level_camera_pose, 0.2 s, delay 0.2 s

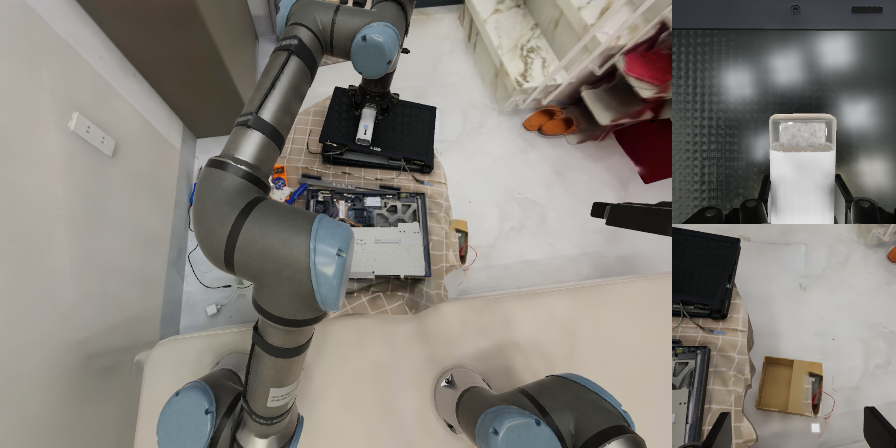R 399 313 122, 3 86 50, 100 -1 -4, 87. L 79 562 517, -8 100 -5, 98 7 -20, 44. Camera 628, -3 95 32, 100 3 0
R600578281503586550600499496087 L520640379492600495598507480044

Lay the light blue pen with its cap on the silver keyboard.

R600578281503586550600499496088 L519634379492600496598507480060
